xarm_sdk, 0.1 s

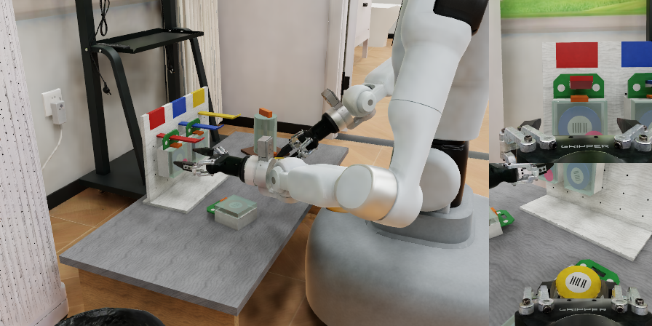R 410 -122 322, 66 49 -57, 60 -80 1, 59. L 593 133 402, 100 -1 4, -1 -100 -1, 98. Camera -23 1165 877, 36 -85 -38, -92 -39 0
right.set_servo_cartesian([409.8, -121.8, 322.0, 178.9, -55.4, 38.1])
right.set_gripper_position(497)
left.set_servo_cartesian([593.4, 133.3, 401.6, -7.9, -87.8, -172.7])
left.set_gripper_position(825)

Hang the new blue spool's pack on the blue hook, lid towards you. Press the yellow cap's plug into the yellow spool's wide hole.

right.set_servo_cartesian([408.7, -119.9, 312.4, 179.4, -55.2, 37.8])
right.set_gripper_position(387)
left.set_servo_cartesian([606.4, 132.7, 401.0, -7.4, -88.0, -173.1])
left.set_gripper_position(821)
